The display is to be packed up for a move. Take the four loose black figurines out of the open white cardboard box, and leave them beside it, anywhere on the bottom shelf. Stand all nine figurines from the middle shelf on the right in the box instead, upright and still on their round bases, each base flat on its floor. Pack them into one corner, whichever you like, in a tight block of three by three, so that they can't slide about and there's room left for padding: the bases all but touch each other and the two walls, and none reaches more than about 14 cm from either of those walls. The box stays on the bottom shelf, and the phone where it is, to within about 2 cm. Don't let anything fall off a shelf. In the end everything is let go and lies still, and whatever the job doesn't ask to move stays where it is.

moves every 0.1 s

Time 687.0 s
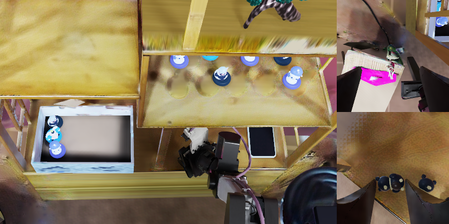C563 R540789360452557567581499559043 L398719342504589546600496498087

R496494515505497500490
R496496513504498500490
R497496510503498500490
R497496507
R498496506
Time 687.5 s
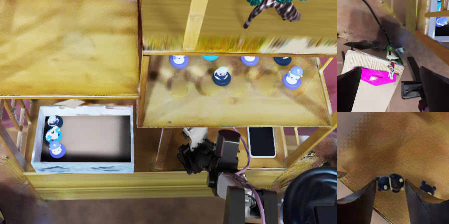C563 R539788362451554568580498560043 L398719342504589546600496498087

R498496506
R498496505
R498496505
R498496505
R498496505
R499496504
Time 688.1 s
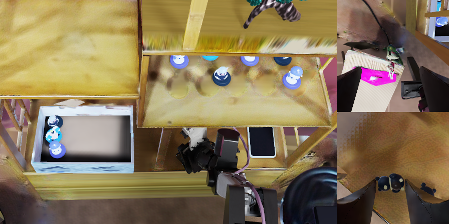C563 R539788363450554568579497561043 L398719342504589546600496498087

R500496503
R500496503
R500496503
R499496502
R500497501
